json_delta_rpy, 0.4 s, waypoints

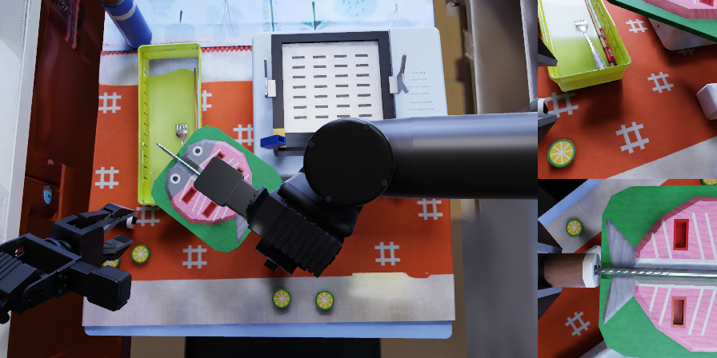R 264 -4 174, -1 0 -100, 82 -57 0, 30. L 289 266 101, 39 -39 -84, -86 18 -48, 46. Camera 230 11 843, 19 2 -98, 1 -100 -2

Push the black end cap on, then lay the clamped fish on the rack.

{"right": {"position": {"x": 0.1, "y": 0.0, "z": 0.1}, "grip": 0.00}, "left": {"position": {"x": 23.1, "y": 42.4, "z": -28.4}, "rotation": {"roll": 8.2, "pitch": 26.2, "yaw": 5.6}}}
